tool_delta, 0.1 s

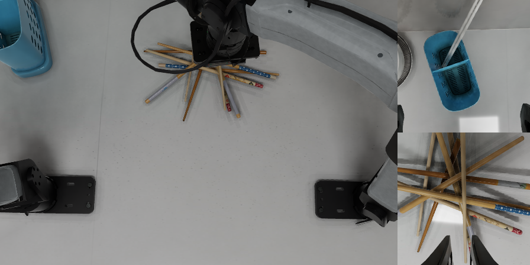R 34 613 247, -3 100 9, 99 2 10, 18. L -341 417 286, 3 89 45, 100 -1 -4, 98. Camera 712, -1 98 18, 100 1 0

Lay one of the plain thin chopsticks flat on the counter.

R494501509498498499499
